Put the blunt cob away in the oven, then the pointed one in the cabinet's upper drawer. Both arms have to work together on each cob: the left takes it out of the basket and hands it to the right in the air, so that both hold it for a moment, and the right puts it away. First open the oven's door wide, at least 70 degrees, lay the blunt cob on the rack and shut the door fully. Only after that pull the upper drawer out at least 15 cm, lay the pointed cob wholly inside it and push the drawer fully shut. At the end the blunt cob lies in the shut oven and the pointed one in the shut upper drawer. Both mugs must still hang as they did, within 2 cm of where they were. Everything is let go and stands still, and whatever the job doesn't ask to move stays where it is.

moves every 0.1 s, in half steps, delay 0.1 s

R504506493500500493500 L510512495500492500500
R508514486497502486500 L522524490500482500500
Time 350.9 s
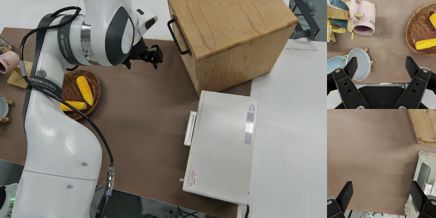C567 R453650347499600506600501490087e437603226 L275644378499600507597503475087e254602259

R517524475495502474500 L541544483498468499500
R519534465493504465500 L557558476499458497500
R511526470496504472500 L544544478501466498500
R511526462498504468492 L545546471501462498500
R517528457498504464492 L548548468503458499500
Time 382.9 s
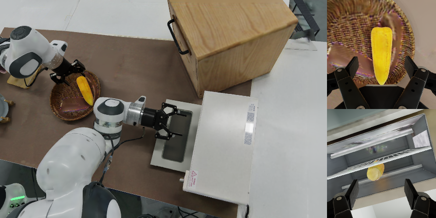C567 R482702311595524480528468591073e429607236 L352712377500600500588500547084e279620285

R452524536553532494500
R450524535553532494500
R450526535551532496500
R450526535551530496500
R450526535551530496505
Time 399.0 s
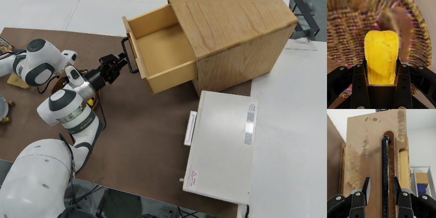C567 R429666371565521573523403507048e426602223 L353729377500600500589500546045e281624289

R498506499 L500500500499500502460
R498506499 L500500500500500500460
R498504499
hold
hold
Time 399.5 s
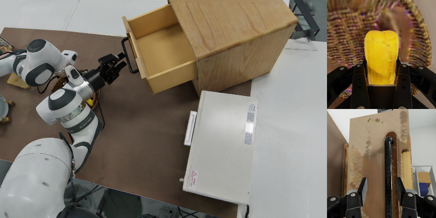C567 R428667371566523572525404508048e426603224 L353730377500600500589500545045e281624289

R502498497
R503496495
R486488477 L500474500500502500490
R467480461498500499500 L500448500500506500490
R455446466493502515514 L504402498499510497490
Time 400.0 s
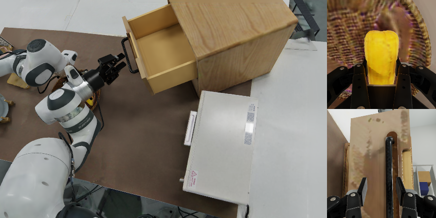C567 R426667370566524571526404508048e426602223 L353729378500600500589500545045e281623288

R451412473490502529514 L507364492499516495490
R463402480489504533522 L519356484497516489490
R472412485491502534509 L530364474497516482490
R477436488494502534508 L538382469496516476490
R485464493495500523500 L527422472495514481490
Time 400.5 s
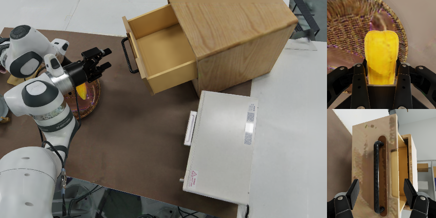C567 R419654366564541565544411513071e426601218 L357706377506600502592494538045e279619284

R488478488497502524500 L529430471494514480490
R489486484496504526500 L537428471494514475490
R488486477497506528500 L546416467494514471490
R494482480498504522500 L535428472496512476490
R496480476498506522500 L535422472497514475490
